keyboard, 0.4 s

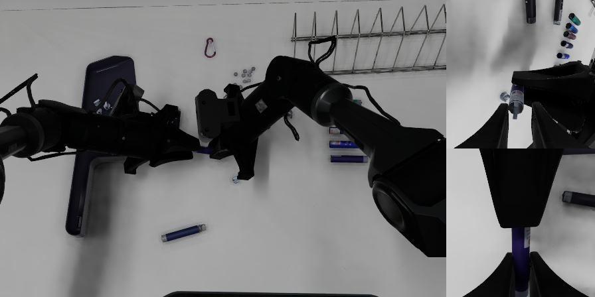R -74 817 370, -55 83 -9, -13 2 99, 12. L -117 788 363, 80 60 8, 57 -79 23, 19. Camera 863, -7 91 41, 100 8 0

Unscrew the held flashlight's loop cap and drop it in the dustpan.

R> d1 r1 w1 x12 L> f1 w1 x12
